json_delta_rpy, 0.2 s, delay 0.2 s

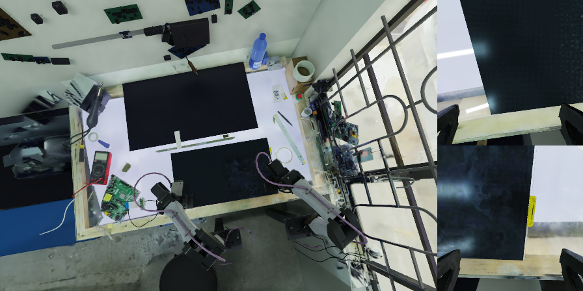R 227 -96 61, 0 3 -100, 2 -100 -3, 89. L 219 380 53, 0 -5 -100, -13 -99 5, 90. Camera 229 193 1252, 19 -4 -98, -17 -99 0

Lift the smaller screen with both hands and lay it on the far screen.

{"right": {"position": {"x": -4.5, "y": 2.1, "z": -1.6}}, "left": {"position": {"x": -0.1, "y": 0.8, "z": 1.6}, "rotation": {"roll": 0.3, "pitch": -0.1, "yaw": 0.0}}}
